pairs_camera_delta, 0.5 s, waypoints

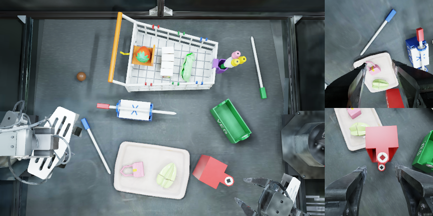R 198 203 662, -64 -21 74, 46 -87 16, 43. L -219 90 669, 5 13 99, 39 -91 10, 40. Camera 862, 1 -14 -99

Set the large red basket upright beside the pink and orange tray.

R: position x=-2 y=-4 z=+8 rotation rx=+2.1 ry=+0.8 rz=+0.4 grip=-1 | L: position x=-5 y=+0 z=+13 rotation rx=-0.1 ry=-2.7 rz=+0.6 grip=-1
